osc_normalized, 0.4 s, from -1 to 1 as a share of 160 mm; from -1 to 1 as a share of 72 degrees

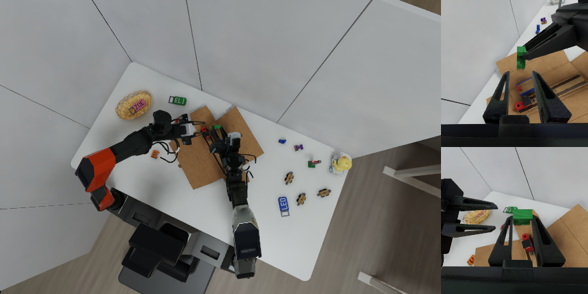R 453 -15 204, 70 69 -18, 58 -70 -40, 25. L 435 37 214, 57 -72 -40, -82 -50 -28, 30. Camera 224 -130 1103, 19 8 -98, 41 -91 0

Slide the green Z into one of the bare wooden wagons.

[0.000, 0.000, 0.000, 0.000, 0.000, 0.000, 0.69, 0.000, 0.001, -0.003, 0.002, -0.002, 0.002, 0.35]
